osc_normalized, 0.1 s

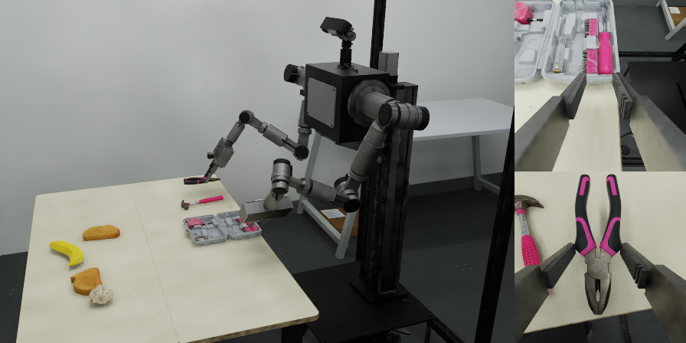R 420 -395 68, 54 -10 -84, -20 -98 -1, 49. L 370 99 63, -1 -71 -71, -100 1 1, 28. Camera 939 1679 872, -32 -88 -34, -94 34 0

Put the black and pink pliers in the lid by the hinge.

[0.016, 0.017, 0.000, -0.002, -0.001, 0.004, 0.22, 0.000, 0.000, 0.000, 0.000, 0.000, 0.000, 0.38]
